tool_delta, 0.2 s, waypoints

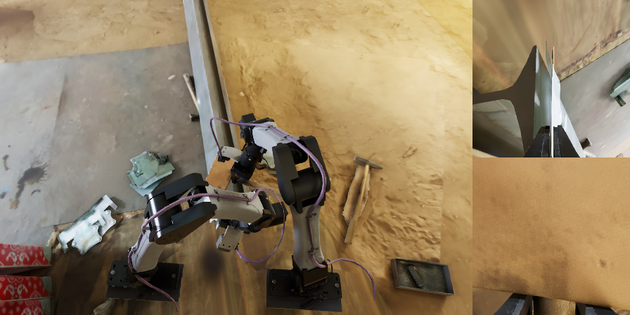R -1 867 457, -39 90 -17, 31 30 90, 25. L -34 886 321, -43 83 35, -87 -49 10, 2. Camera 1023, 0 85 53, 100 0 0

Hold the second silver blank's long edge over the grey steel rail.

R551453461502500495475 L500500500500499500498
